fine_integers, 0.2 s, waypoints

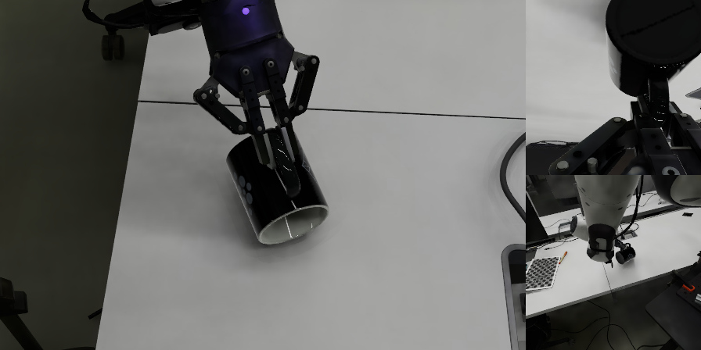R 511 111 118, 8 -72 -69, 100 10 2, 15. Camera 368 -336 806, 15 52 -84, 96 -27 0
51070,11127,11764,16511,18065,-6815,1520

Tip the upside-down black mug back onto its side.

51602,10502,11221,16326,17883,-7348,2
